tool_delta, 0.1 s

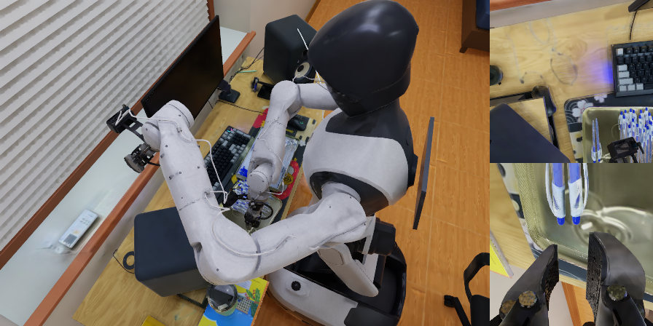R 15 1084 425, -19 91 -38, 47 42 78, 19. L -295 693 509, -49 82 31, 55 0 84, 120. Camera 1132, 0 83 56, 100 1 0

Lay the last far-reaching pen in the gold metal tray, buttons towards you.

R502497492500501499502
